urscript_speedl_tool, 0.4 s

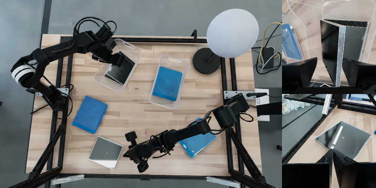R -76 947 -117, -81 49 -33, -38 0 92, 0. L -128 907 341, 47 88 -12, -79 47 39, 49. Camera 1012, 0 98 20, 100 0 0

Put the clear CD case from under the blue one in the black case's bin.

speedl(in_tool([-0.001, 0.000, 0.002, 0.02, 0.00, 0.00]), a=5) # right
rq_move(255) # right
speedl(in_tool([0.002, 0.036, 0.021, -0.01, 0.00, 0.00]), a=5) # left
rq_move(80) # left
